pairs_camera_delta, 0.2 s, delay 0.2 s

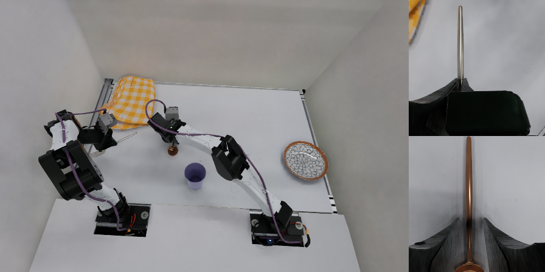R -150 -4 1055, -3 -21 98, 100 -2 3, 30. L -382 26 914, 57 -2 82, 62 67 -41, 7. Camera 914, 2 -53 -85

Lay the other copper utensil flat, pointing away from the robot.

R: position x=+0 y=-14 z=-13 rotation rx=+3.0 ry=+1.9 rz=+1.4 | L: grip=-7
